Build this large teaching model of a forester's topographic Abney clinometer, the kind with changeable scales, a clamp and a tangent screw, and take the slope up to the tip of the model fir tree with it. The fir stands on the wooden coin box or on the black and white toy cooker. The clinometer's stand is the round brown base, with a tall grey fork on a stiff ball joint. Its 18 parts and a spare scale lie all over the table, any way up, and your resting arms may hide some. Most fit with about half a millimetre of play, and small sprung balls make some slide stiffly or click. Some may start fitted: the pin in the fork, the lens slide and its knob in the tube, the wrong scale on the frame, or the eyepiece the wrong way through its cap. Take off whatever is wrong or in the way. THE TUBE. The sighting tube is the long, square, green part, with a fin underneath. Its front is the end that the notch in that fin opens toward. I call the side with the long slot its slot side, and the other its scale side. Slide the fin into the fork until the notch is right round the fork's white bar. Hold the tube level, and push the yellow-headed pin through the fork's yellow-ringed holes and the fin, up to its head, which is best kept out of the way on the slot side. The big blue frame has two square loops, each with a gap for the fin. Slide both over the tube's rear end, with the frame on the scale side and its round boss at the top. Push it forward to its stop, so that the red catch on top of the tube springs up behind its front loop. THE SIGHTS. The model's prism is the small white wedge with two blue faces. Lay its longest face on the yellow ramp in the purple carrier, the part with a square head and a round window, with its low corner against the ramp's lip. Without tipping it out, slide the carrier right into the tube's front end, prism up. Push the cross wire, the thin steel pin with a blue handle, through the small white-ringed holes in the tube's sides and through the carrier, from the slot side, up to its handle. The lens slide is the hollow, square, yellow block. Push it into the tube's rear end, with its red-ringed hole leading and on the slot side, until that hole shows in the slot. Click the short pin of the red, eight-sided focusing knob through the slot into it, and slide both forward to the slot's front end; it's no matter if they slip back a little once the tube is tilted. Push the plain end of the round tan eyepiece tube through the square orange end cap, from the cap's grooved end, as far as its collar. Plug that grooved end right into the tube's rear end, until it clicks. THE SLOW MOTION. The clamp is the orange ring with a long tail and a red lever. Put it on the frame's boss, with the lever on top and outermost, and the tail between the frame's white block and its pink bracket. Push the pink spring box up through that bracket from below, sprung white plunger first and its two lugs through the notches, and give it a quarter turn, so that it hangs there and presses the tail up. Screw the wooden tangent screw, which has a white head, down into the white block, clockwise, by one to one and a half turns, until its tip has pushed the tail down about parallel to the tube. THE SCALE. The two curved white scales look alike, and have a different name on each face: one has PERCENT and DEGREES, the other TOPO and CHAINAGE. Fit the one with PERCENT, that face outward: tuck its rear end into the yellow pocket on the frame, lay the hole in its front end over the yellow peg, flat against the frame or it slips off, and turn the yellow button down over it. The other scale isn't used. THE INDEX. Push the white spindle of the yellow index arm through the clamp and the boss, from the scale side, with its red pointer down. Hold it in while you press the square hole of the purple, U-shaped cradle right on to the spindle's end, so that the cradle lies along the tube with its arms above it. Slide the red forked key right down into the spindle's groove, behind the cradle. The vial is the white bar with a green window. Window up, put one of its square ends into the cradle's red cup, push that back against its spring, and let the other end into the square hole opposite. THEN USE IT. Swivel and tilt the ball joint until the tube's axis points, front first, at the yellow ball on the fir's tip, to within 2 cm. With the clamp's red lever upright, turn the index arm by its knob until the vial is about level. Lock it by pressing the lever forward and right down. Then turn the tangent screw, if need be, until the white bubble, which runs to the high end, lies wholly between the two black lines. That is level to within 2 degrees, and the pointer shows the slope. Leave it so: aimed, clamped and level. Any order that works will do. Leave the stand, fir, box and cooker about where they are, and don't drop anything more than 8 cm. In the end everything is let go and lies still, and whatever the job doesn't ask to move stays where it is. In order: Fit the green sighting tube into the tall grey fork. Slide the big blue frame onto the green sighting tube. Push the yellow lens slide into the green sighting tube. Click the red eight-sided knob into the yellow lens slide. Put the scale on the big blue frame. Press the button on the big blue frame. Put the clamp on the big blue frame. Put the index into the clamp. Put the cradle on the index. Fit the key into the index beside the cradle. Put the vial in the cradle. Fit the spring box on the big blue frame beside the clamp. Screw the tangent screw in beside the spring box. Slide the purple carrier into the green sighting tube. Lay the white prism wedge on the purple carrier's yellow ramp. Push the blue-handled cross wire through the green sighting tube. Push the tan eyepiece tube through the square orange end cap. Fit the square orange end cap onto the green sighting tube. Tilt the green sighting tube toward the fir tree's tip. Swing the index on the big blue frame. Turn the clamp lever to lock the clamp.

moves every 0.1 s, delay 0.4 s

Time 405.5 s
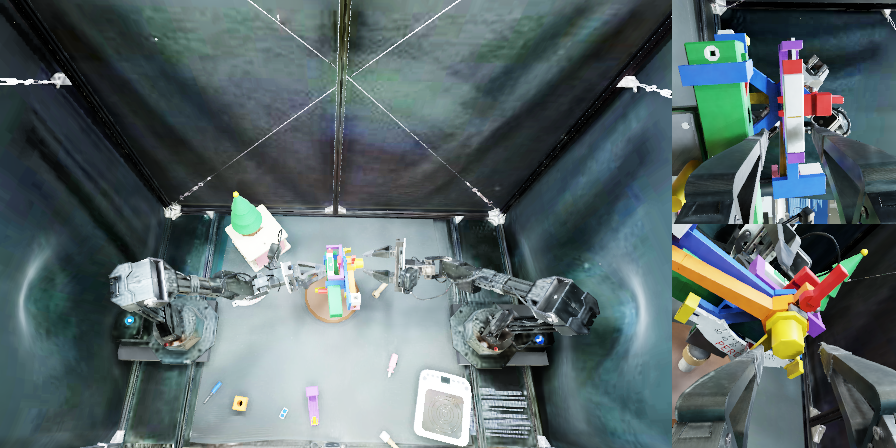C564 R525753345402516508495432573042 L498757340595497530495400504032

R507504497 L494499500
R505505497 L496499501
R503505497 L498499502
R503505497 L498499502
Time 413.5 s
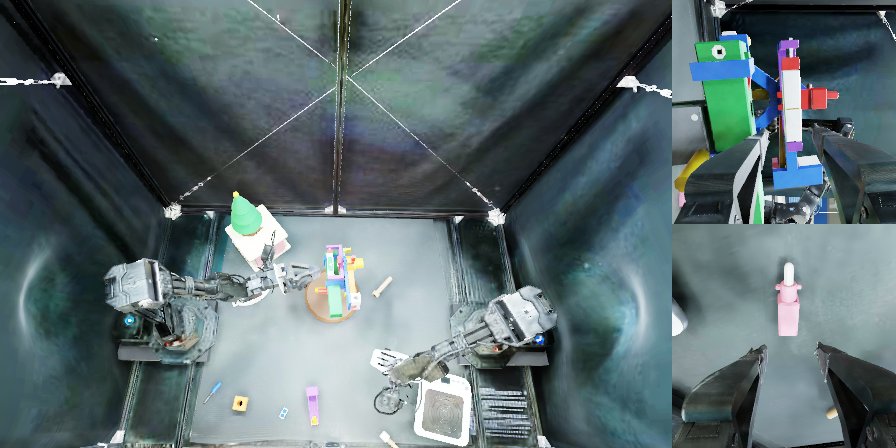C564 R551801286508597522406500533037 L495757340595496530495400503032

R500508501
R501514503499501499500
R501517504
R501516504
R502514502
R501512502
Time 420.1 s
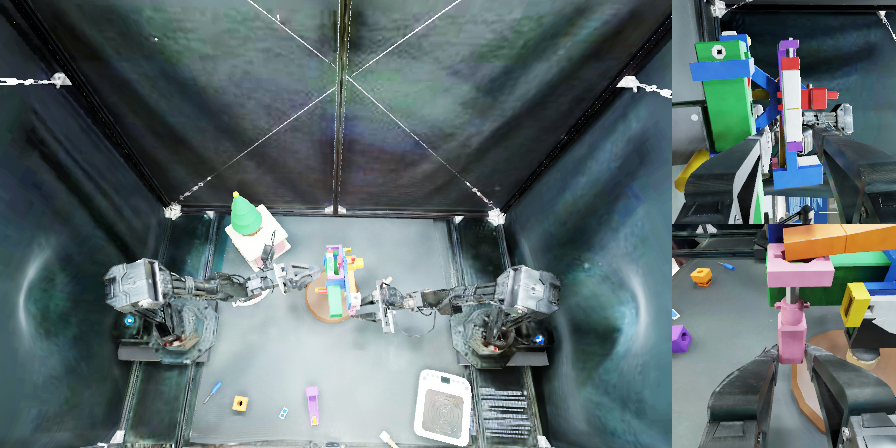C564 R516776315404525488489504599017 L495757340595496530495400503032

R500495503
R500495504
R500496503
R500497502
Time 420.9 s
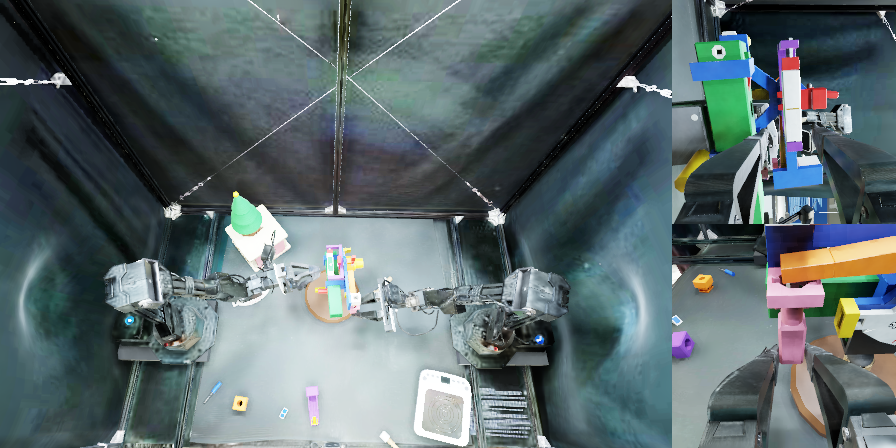C564 R516774316404524489490504599017 L495757340595496530495400503032

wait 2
R500498500
R500498500
R500498500
R501499500
R500497500
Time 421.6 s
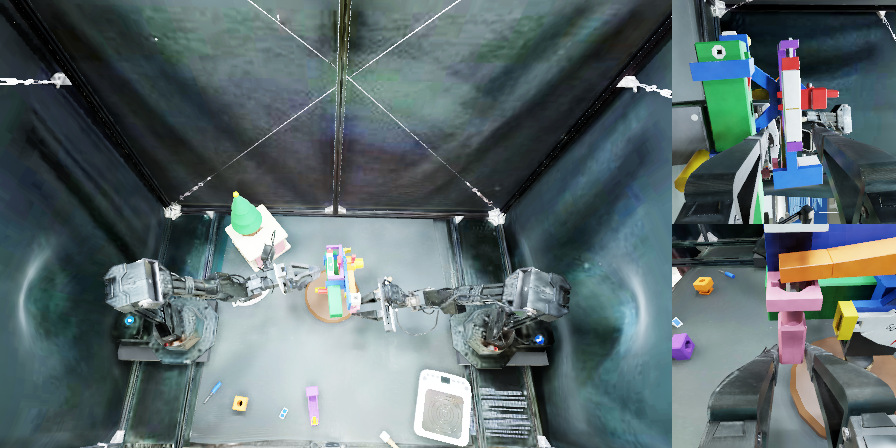C564 R516773316403524489490504599017 L495757340595496530495400503032

R500498500
R499497500
R500496500
R499494500
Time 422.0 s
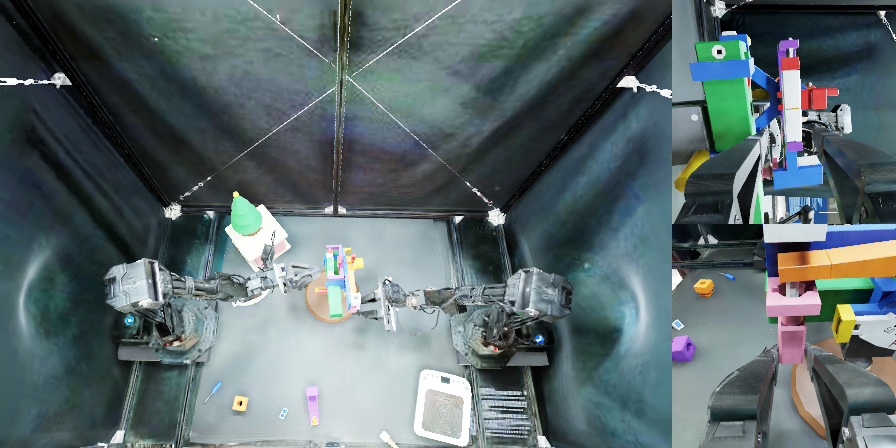C564 R517772316403524489490505599017 L495757340595496530495400503032

R499494500
R498495501
R498495501
R497495500
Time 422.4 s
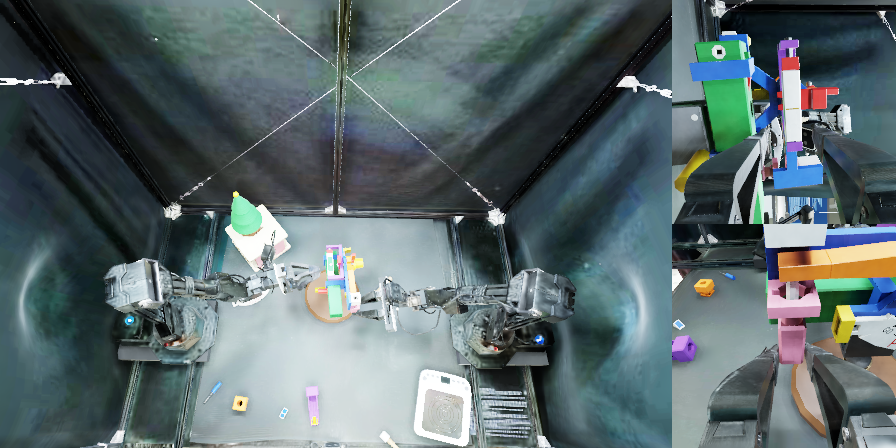C564 R517772316404525489490505599017 L495757340595496530495400503032

R498495500
R498495501
R498496500
R498498499
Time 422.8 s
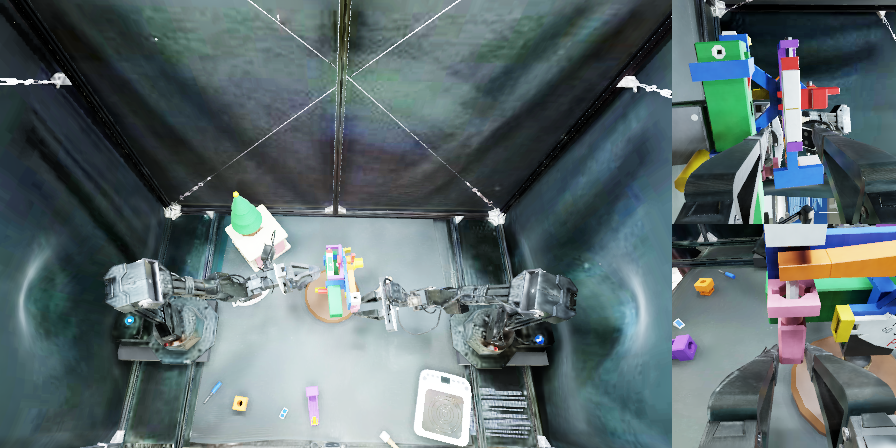C564 R517772316404525489490505599017 L495757340595496530495400503032

R499498499
hold
hold
hold
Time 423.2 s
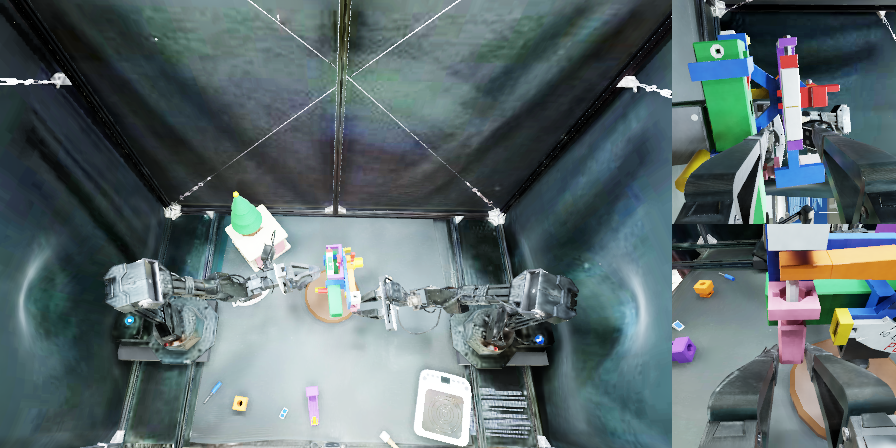C564 R517770317403524489490504599017 L495757340595496530495400503032

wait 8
R500496501
R500493501500500501490
R500493500
R500495500
R500496500
R500496499
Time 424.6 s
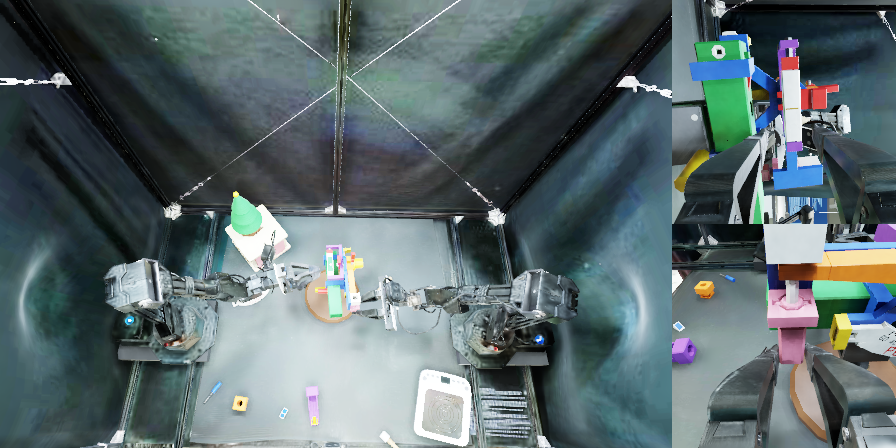C564 R517770316404524489490504599017 L495757340595496530495400503032

R500497500
R500497500
R500497499
R500497500
R500498500
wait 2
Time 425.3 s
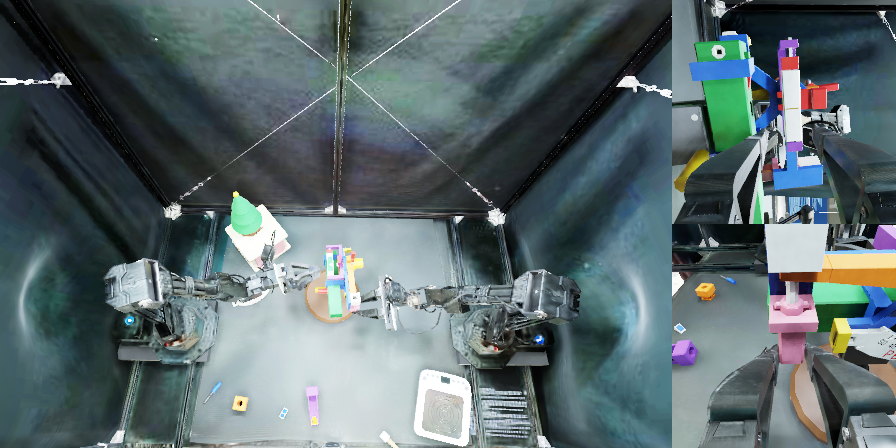C564 R517769316403523489490504599017 L495757340595496530495400503032

hold
hold
R500500501500507499490
R500501501500514499490
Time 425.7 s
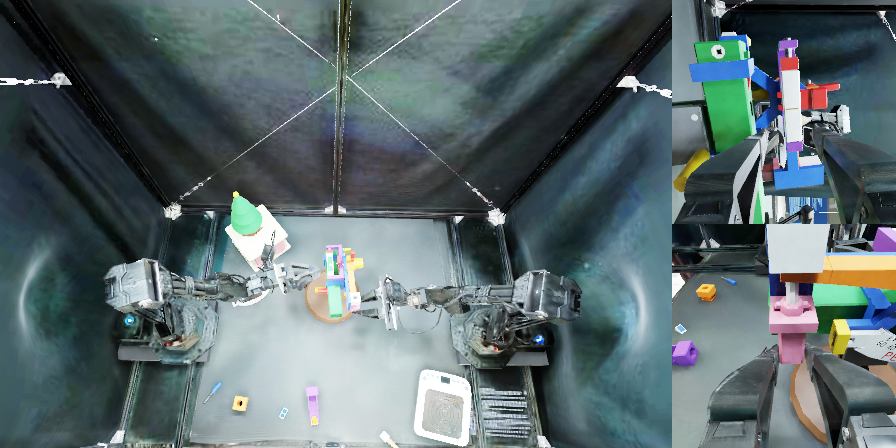C564 R517768316403523489490504599017 L495757340595496530495400503032

R502503500499517498490
R503503501498519498490
R504504501498519498490
R503503500498519499490
R503503501498519499490
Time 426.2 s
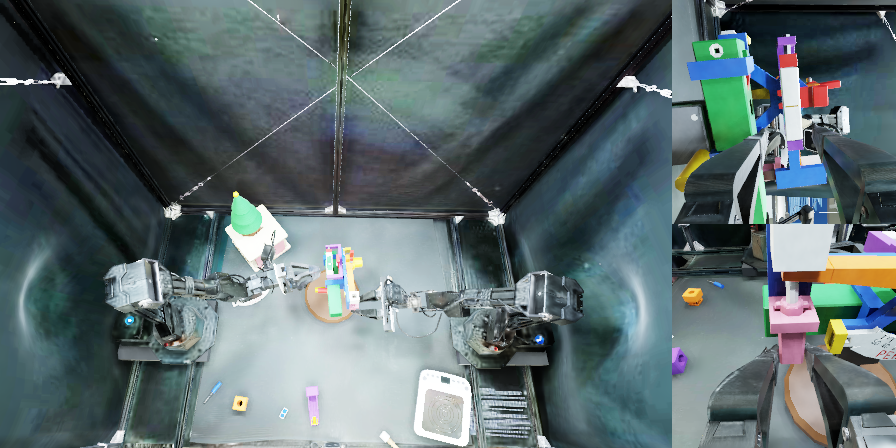C564 R516768317403523502502502600017 L495757340595496530495400503032

R502501502498520499490
R501502501498521498490
R501502501498522498490
R501503500499522499490
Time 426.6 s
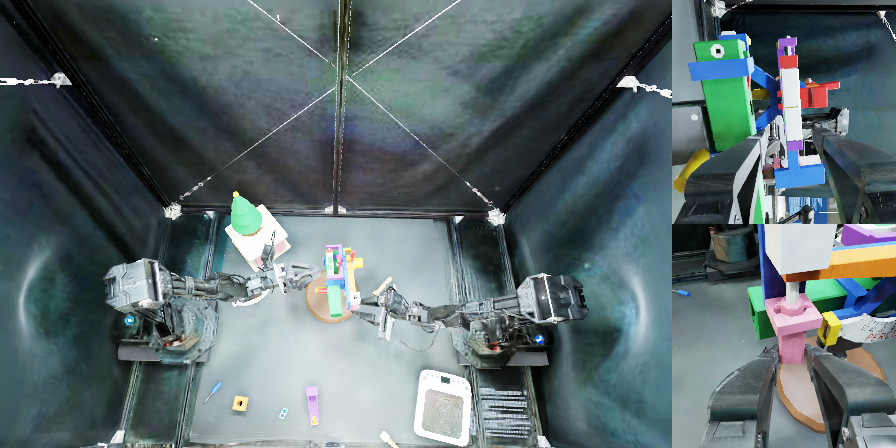C564 R517768317406525523525502597017 L495757340595496530495400503032

R501503500499522499490
R501502499500522498490
R502502500500522498490
R502502499500521498490
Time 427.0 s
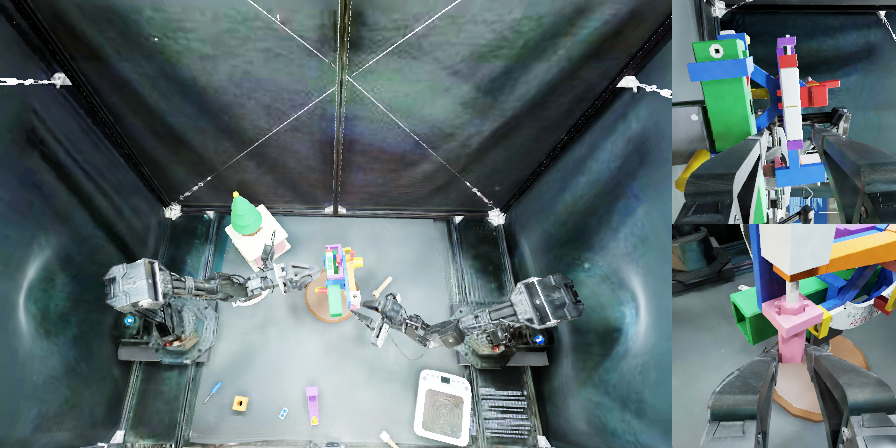C564 R517768318415527546549503587017 L495757340595496530495400503032

R501502499501521498490
R501502499501521498490
R501501499501521498490
R501502499501521498490
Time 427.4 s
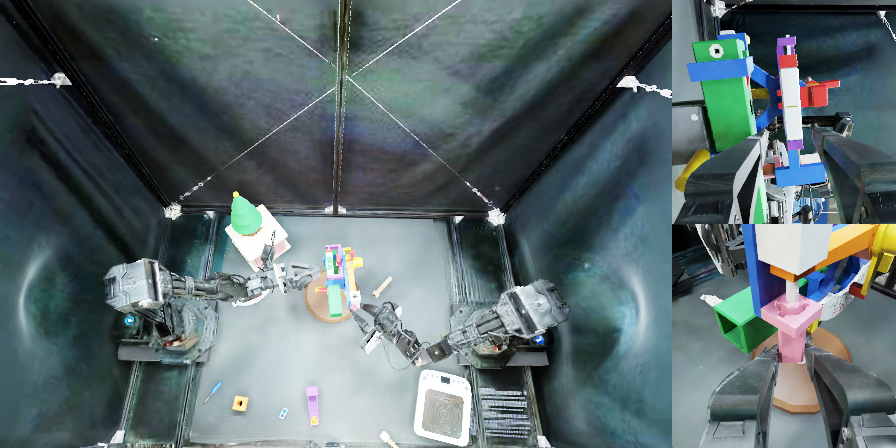C564 R518768318431528567571503571017 L495757340595496530495400503032

R501502498501521498490
R501502498501521498490
R501502498501521498490
R501501498501520498490
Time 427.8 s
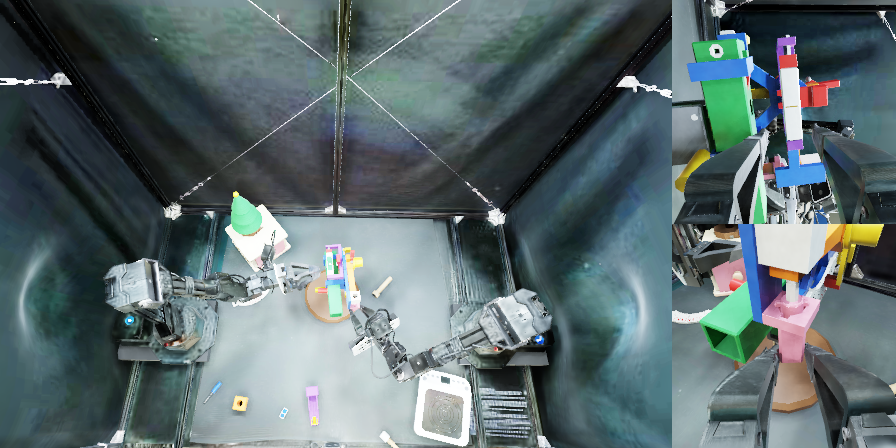C564 R518768318452529583587502549017 L495757340595496530495400503032

R501501498500520498490
R500501499500520498490
R500501499501521498490
R500500499501513498490
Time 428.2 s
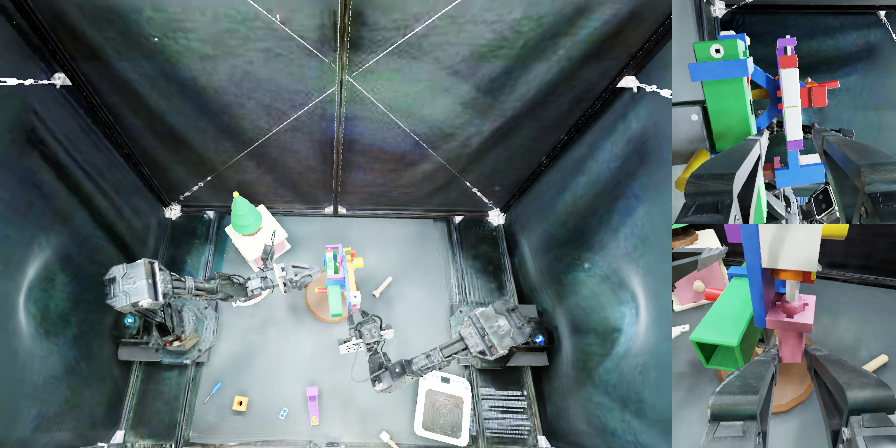C564 R519769318477529593597500524017 L495757340595496530495400503032

R500500499501505499490
hold
hold
hold
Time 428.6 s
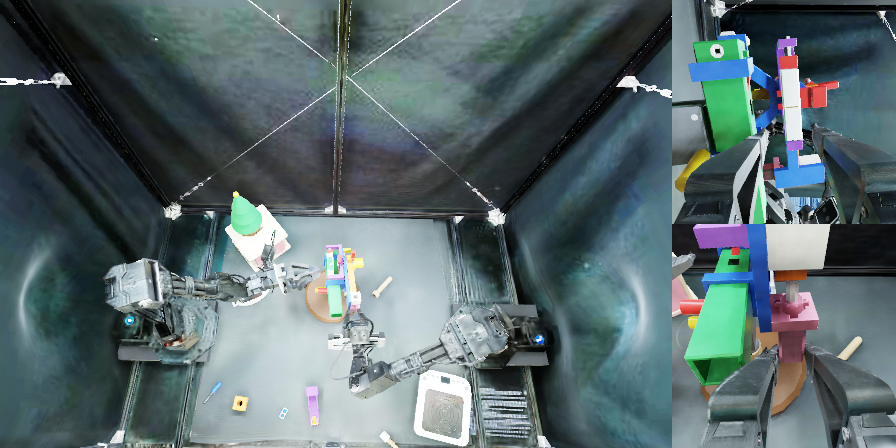C564 R519769317500530595600499501017 L495757340595496530495400503032

R499500499501499499514
R499500500501499499508
R499500500501499500505
hold
hold
